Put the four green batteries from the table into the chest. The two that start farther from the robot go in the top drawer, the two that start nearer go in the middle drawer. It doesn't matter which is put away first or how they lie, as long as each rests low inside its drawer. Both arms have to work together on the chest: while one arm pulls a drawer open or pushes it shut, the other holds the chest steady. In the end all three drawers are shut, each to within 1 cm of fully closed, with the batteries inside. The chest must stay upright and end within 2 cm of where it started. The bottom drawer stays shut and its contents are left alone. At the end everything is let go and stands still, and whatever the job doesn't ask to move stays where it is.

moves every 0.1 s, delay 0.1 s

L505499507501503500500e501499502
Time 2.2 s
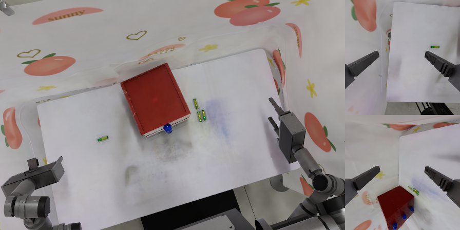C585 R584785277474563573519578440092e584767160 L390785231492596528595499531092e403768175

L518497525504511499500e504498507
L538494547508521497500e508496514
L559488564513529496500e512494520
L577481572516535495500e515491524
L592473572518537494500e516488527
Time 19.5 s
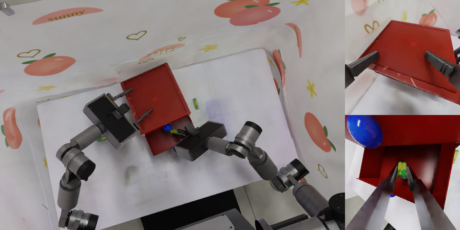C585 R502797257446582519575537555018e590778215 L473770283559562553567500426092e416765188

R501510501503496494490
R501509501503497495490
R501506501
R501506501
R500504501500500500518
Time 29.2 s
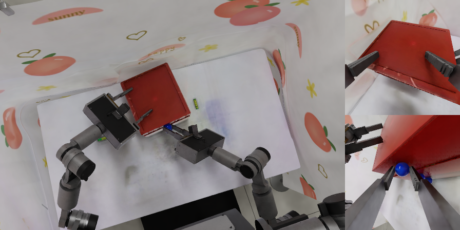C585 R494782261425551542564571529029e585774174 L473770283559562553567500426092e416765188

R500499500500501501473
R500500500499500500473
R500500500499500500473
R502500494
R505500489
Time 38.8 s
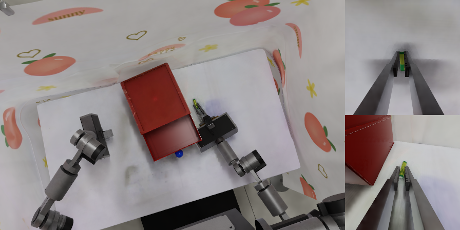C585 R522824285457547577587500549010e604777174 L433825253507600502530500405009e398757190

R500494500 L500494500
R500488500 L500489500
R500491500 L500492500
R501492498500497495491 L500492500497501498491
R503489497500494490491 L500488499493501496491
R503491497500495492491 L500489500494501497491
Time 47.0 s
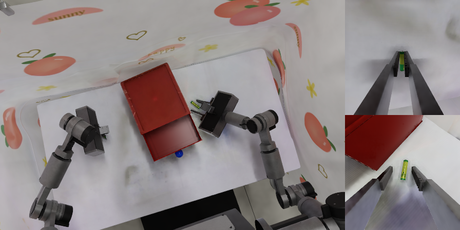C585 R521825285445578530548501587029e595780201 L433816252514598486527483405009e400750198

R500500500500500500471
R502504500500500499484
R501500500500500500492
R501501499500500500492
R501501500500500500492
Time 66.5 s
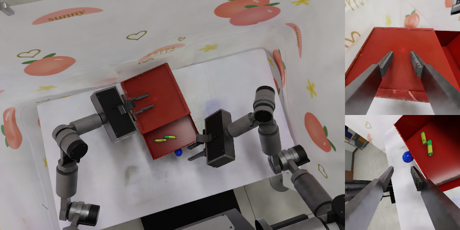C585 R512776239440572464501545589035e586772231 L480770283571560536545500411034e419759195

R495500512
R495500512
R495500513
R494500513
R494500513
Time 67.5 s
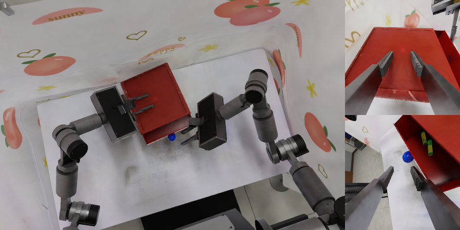C585 R506776252441572464501545589035e584766240 L480770283571560536545500411034e419759195

R494500513
R495500513
R495500512
R497500507
R498499505
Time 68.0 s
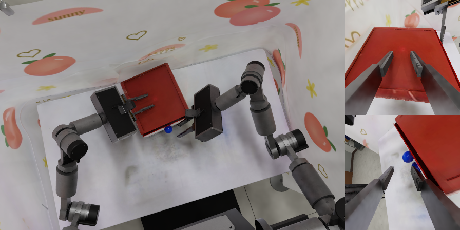C585 R504776258440572464501545589035e582764243 L480770283571560536545500411034e419759195

R497500506
R498500504
hold
R504496498
R509493496
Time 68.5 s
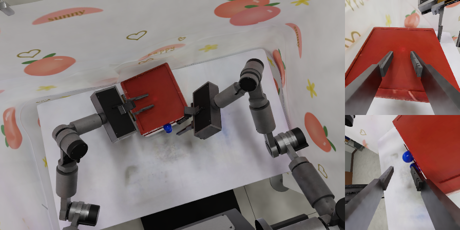C585 R504776259441572464501545589035e582763244 L480770283571560536545500411034e419759195

R510492495
R510492494
R510492494
R510493495
R506496497
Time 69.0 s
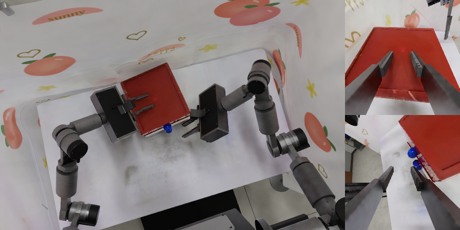C585 R509771257441572465501545589035e583763245 L480770283571560536545500411034e419759195

hold
hold
hold
R503496503 L500494500
R507491505 L500489499
R509490505 L500486500
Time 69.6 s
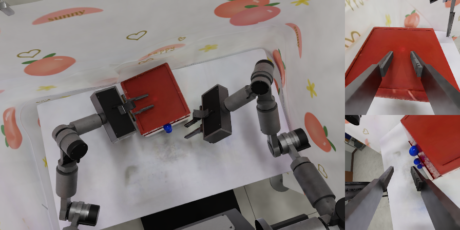C585 R511770257441572465501545589035e584763245 L480769283571560536545500411034e418758195

R506493504 L500489500
R506493504499500501520 L500489500500500500539
R508491504499500501520 L501487500500500500539
R509490505500500500511 L501485501500500500529
R508489506 L500485500500500500516
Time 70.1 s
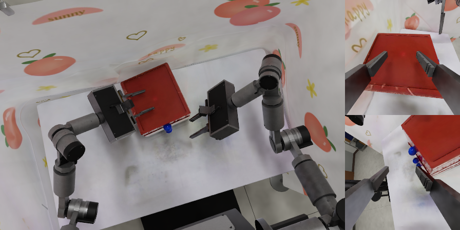C585 R515765259440572464501545589055e585761248 L480763283571561536545500411071e418756198

R508489505 L500485500
R505494503 L500491500
R501499501 L501497500
hold
hold
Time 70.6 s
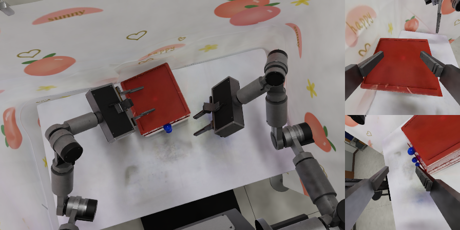C585 R517763261440572464501545589055e585759250 L480759283571561536545500411073e418754200

hold
hold
hold
hold
hold
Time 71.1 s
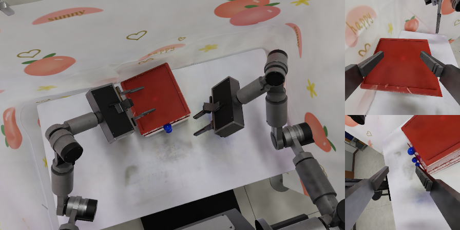C585 R517763261440572464501545589055e585759250 L480759283571561536545500411073e418754200

hold
hold
hold
hold
hold
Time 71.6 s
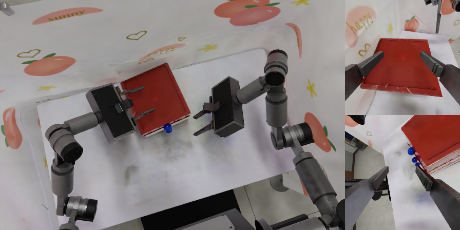C585 R517763261440572464501545589055e585759250 L480759283571561536545500411073e418754200

done
